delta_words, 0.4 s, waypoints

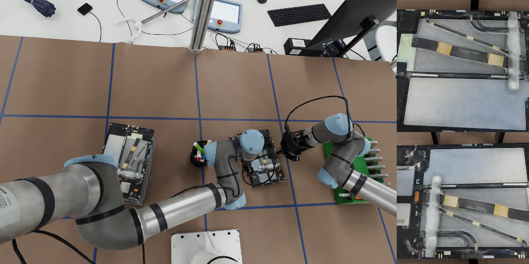R 531 959 313, -25 97 -6, -22 0 97, 0. L 363 972 272, 25 97 5, 22 -1 -98, 88. Camera 980, 16 92 37, 99 -17 0

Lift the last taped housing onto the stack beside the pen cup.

R left 5 up 7 near 1 tipaway 0 L right 3 up 6 tipaway 0
